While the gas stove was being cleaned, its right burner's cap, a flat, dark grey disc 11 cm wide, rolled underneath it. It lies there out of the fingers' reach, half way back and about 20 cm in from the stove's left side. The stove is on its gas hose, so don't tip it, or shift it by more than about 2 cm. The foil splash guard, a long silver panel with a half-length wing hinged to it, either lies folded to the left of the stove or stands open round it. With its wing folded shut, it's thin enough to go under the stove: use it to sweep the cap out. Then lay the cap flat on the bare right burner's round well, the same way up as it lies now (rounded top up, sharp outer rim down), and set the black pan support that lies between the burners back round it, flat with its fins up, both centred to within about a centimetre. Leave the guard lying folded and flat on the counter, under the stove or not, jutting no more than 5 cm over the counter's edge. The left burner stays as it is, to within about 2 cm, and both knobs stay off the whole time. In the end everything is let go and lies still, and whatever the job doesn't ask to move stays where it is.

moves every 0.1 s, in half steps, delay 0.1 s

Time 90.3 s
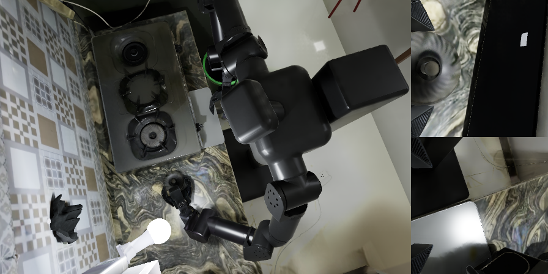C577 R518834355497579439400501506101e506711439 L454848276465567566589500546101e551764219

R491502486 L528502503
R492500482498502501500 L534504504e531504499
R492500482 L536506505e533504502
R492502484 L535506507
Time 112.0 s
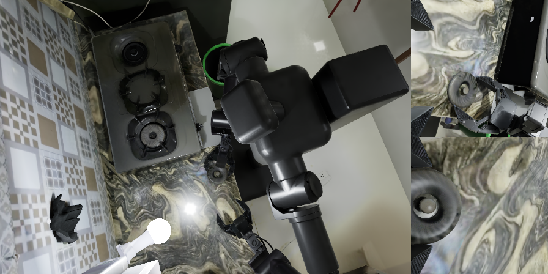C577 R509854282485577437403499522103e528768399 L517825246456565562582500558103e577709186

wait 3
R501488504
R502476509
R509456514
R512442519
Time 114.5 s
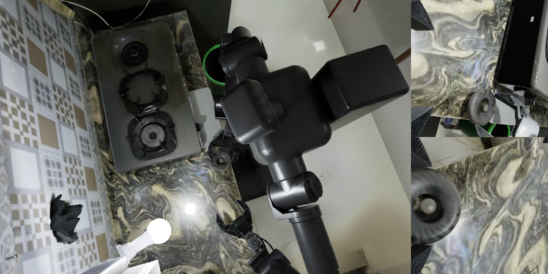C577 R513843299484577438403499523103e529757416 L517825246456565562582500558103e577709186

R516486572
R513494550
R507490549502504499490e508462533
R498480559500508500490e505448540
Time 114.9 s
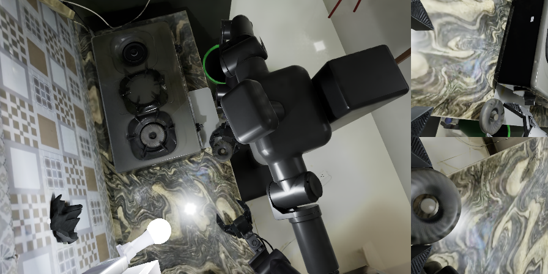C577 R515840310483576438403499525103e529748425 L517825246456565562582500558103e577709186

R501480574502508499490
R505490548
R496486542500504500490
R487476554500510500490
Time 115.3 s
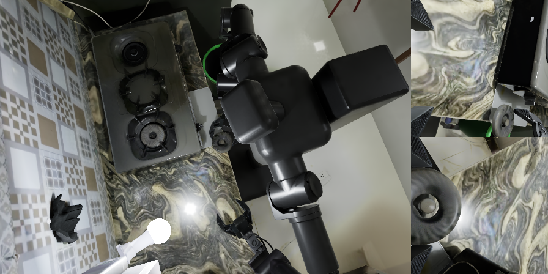C577 R514837321480577439405499530103e528738432 L517825246456565562582500558103e577709186

R483476570502510500490
R494484544
R491484545502506500490
R484476556500512500490
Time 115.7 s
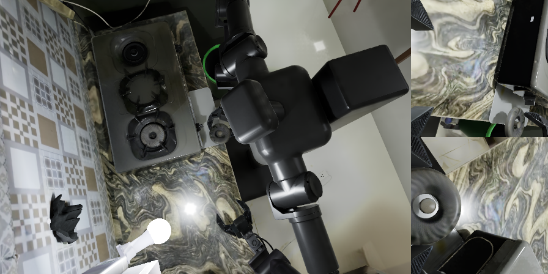C577 R511832331476576440407499536103e522728437 L517825246456565562582500558103e577709186

R484474566502510499490
R493486546
R492484543502504500490
R484474556500510500490
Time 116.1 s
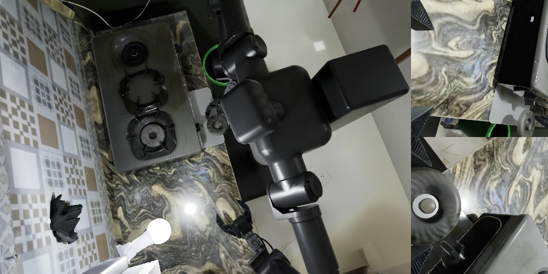C577 R508827342472577442410499543103e513717439 L517825246456565562582500558103e577709186

R483476570502510500490
R493488548
R501488548503506497490
R492478560501510496490
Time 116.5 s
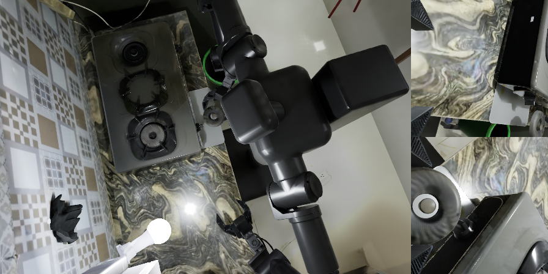C577 R503822351467576444413499549103e503707438 L517825246456565562582500558103e577709186

R489478571502510499490
R498490551504506499490
R500488549503506497490e465478483
R490478559500510498490e458472479
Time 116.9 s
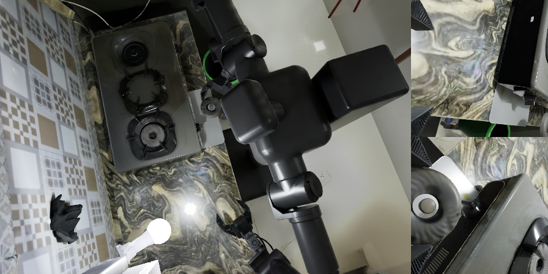C577 R500817362463576446417499555103e495700436 L517825246456565562582500558103e577709186

R487478571504508499490
R498488551504504499490
R496488550502506499490
R487478561500510498490
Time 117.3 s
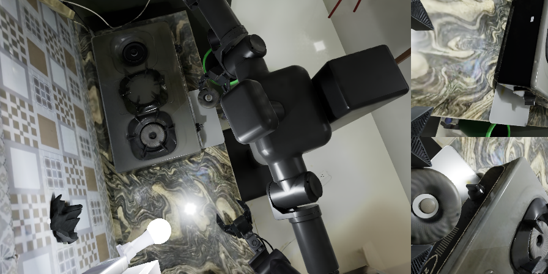C577 R497812372460576449421499561103e488696432 L517825246456565562582500558103e577709186

R485476572504510499490
R492486550504506499490
R483490545502506499490
R468488554500510498490
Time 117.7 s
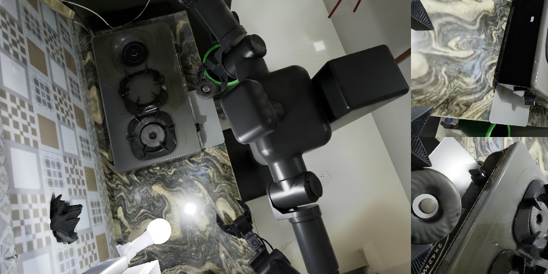C577 R493808382457576452425500566103e485692430 L517825246456565562582500558103e577709186

R462486563502510499490
R458490556502510500490
R450496552504510501490
R449498549502510499490
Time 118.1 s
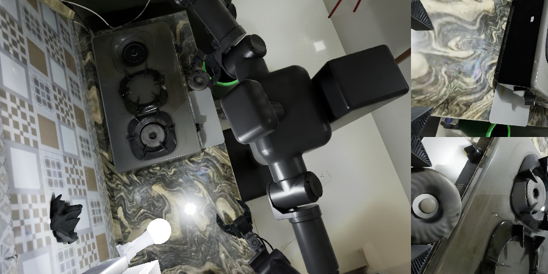C577 R483805392452576456431500573103e483690428 L517825246456565562582500558103e577709186

R472498532
R472500532502506499490e499490498
R455500541502510499490e497490495
R442496546501510502490
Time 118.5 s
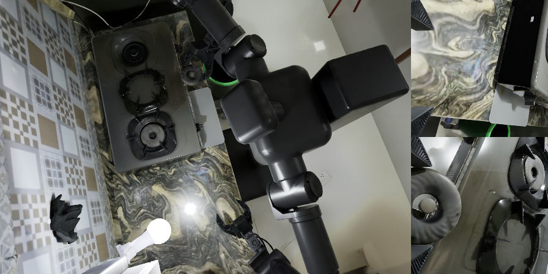C577 R474805399450577459437500577103e481688426 L517825246456565562582500558103e577709186

R464498530
R468500531502506499490
R452498538500510498490
R443498540500510500490e498484493
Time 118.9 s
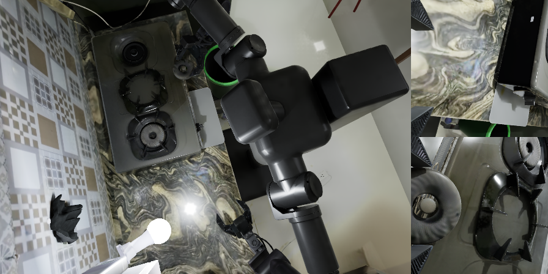C577 R465805407447577463443500582103e479687424 L517825246456565562582500558103e577709186

R465500525e508482502
R458496527501506502490
R449498539502510500490
R442496544502510500490
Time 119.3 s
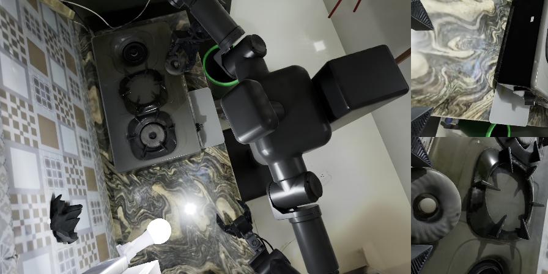C577 R455805414445577467448500585103e479685424 L517825246456565562582500558103e577709186

R459496523e508482502
R457496523500506502490e511482505
R444494536500510502490
R436494544502512500490
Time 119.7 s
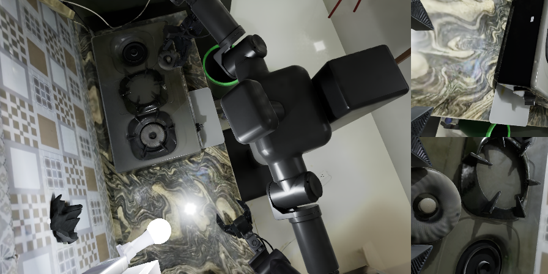C577 R446805420444577471454500589103e479682423 L517825246456565562582500558103e577709186

R454494522501506502490
R452492521501504504490
R444496536500508500490
R435494540500510502490
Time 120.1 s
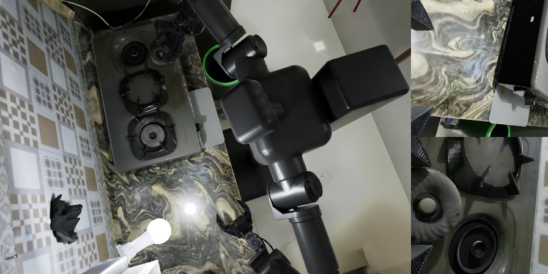C577 R437805427442577475460500592103e480680423 L517825246456565562582500558103e577709186

R453492524501506502490
R462494522501506502490
R462496522500506502490e512498509
R462494522500506502490e512498509
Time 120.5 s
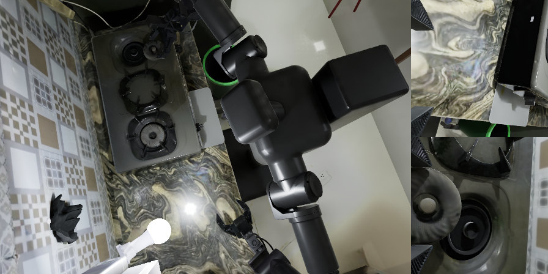C577 R428804433441577478465500594103e481679423 L517825246456565562582500558103e577709186

R467494517
R472494514501502502490
R479496511
R488496507
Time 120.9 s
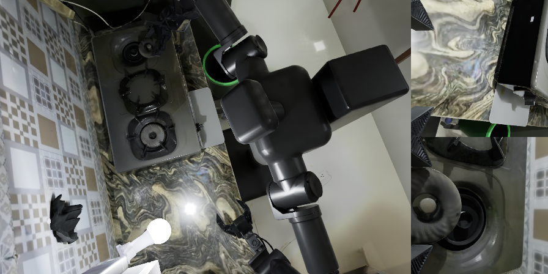C577 R423804436440577480468499595103e482679424 L517825246456565562582500558103e577709186

R488496507500502500490
R487498509
R484496508
R486496509501502502490
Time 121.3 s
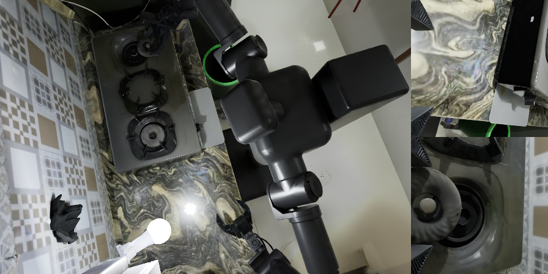C577 R421804437440577481469500595103e482679424 L517825246456565562582500558103e577709186

R487498509
R490498508
R492498506
R495498503
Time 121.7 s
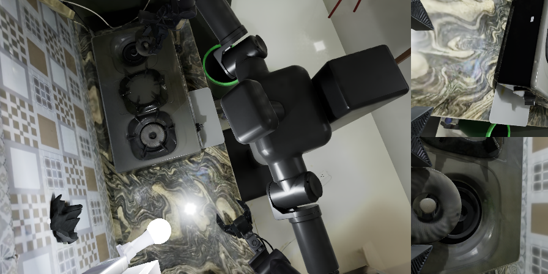C577 R419804438439577482470499595103e482680424 L517825246456565562582500558103e577709186

R497498503
hold
hold
hold
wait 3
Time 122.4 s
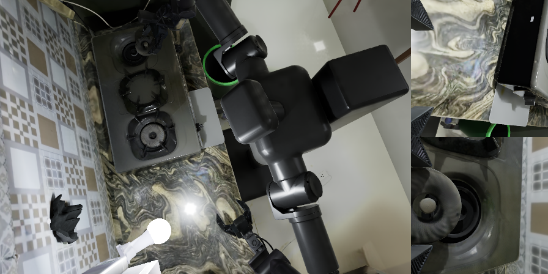C577 R419803438439577482470499595103e482680424 L517825246456565562582500558103e577709186

hold
R472510497
R444522495
R454514493
R460514494
R460520496
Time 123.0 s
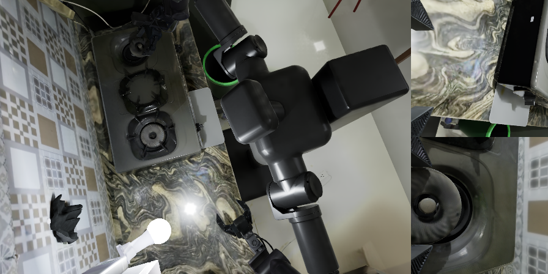C577 R411806437439577482470499595103e481683425 L517825246456565562582500558103e577709186

R454516493
R464514495
R480510497e506516508
R488512497e508514508
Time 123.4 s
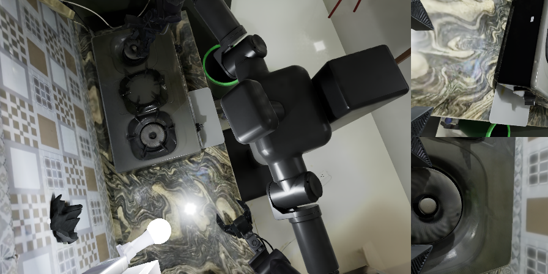C577 R404809437439577482470499595103e480688425 L517825246456565562582500558103e577709186

R484512496
R485512494
R491512496
R492510498
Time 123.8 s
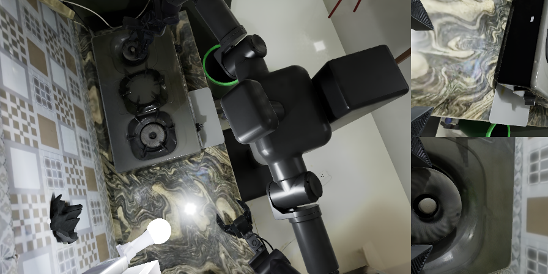C577 R401812436439577482470499595103e481691426 L517825246456565562582500558103e577709186

R494508499
R498510500
R500512500
R500512500
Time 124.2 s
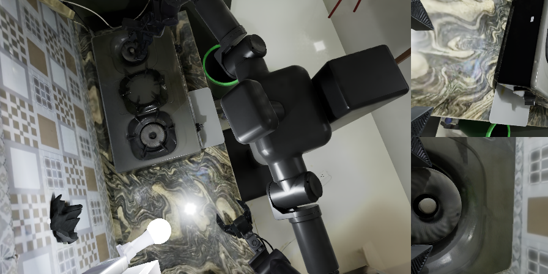C577 R400813436439577482470499595103e480693426 L517825246456565562582500558103e577709186

R500508498
hold
R504504501
R504504501
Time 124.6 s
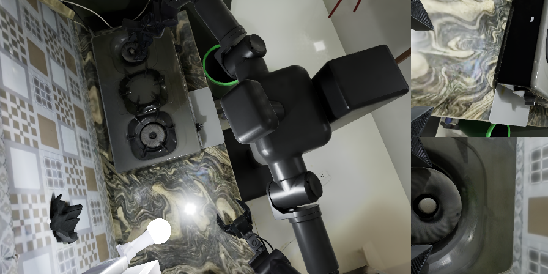C577 R399814436438576482470499595103e480694426 L517825246456565562582500558103e577709186

R504504501
R504504501500502498514
R504502501
R504502501
R504502501
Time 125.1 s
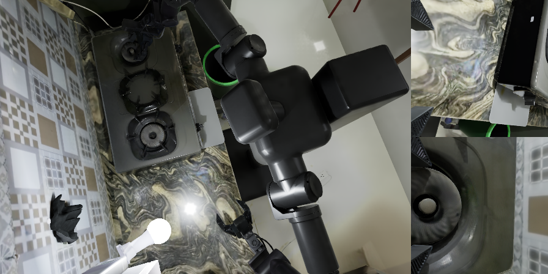C577 R399814436438577482471499596104e480694426 L517825246456565562582500558103e577709186

R504502501
hold
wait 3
R508498502
R513494505
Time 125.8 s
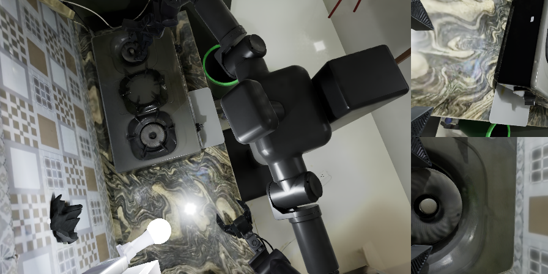C577 R400814436439577482471499596104e480693426 L517825246456565562582500558103e577709186

R523478506
R530464503
R530436495
R534418488
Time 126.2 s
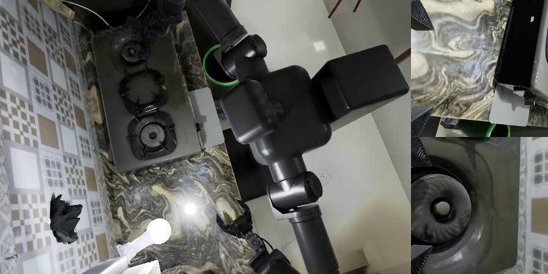C577 R406810436440578482471499596104e481687426 L517825246456565562582500558103e577709186

R528428468499510504500
R526450453500522502500e513432480
R516472459498514501500
R507476452497516503492
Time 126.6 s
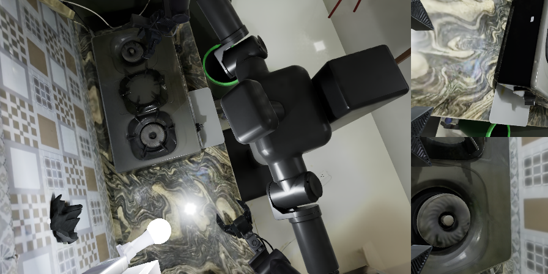C577 R413799430438577488479499598104e482673422 L517825246456565562582500558103e577709186

R516480444500526502492
R512482443498518501493
R507480438498516501493
R510478434499524504495
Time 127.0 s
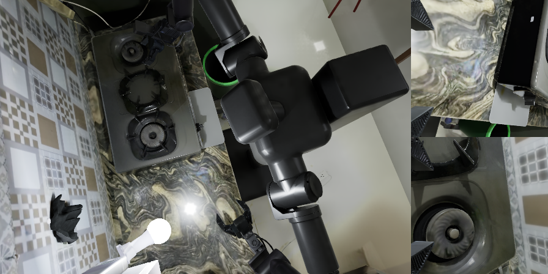C577 R417796422437578498495498600095e483667420 L517825246456565562582500558103e577709186

R505482437497516503500e510490502
R505488446496512501495e509500506
R500488449497514503500
R501490447497510503500
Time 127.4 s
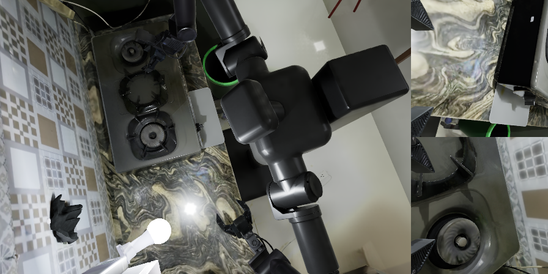C577 R420794413437577508509498600091e484666419 L517825246456565562582500558103e577709186

R500494457497508503500
R499496471498506501500
R498500473
R495500478
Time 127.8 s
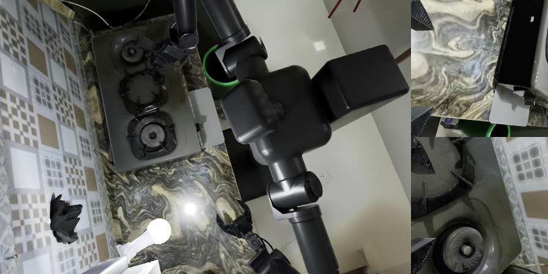C577 R422794406437577511515498599089e484667420 L517825246456565562582500558103e577709186

R495502478
R494500482
R494500482
R494500482
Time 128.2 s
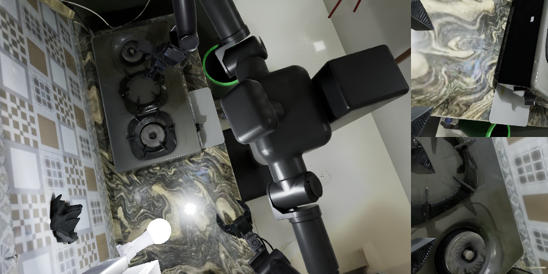C577 R422794403438577511515498599089e483668420 L517825246456565562582500558103e577709186

R494500482500502502500
R493498486
R493498488
R493496494
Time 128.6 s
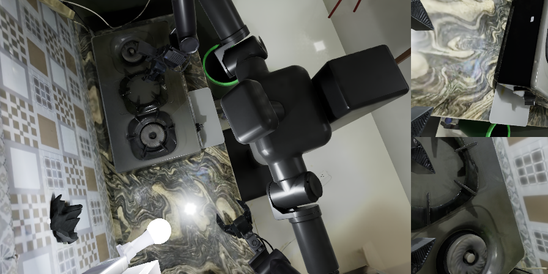C577 R422795402438577512516498599089e482670420 L517825246456565562582500558103e577709186

R493496494
R493496494
R493496494
R495498497
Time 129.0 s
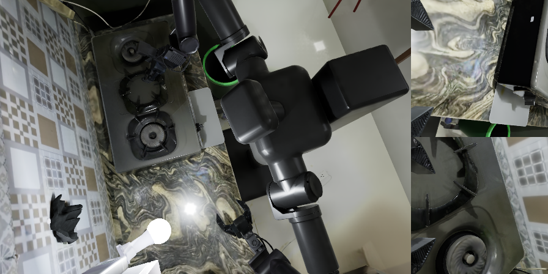C577 R422795401437577511516498599089e482670420 L517825246456565562582500558103e577709186

R496498499
hold
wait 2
R496516509500498502500
R494532515
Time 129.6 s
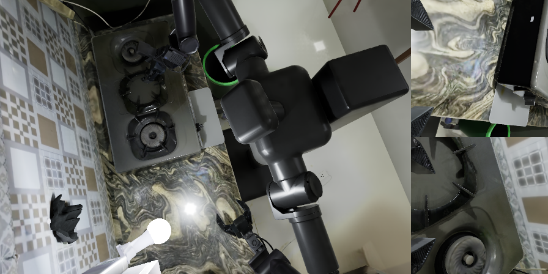C577 R421795401437577511515499599089e482670420 L517825246456565562582500558103e577709186

R500536518
R500528510499498498490
R499524504499498498490
R499522504500500500492
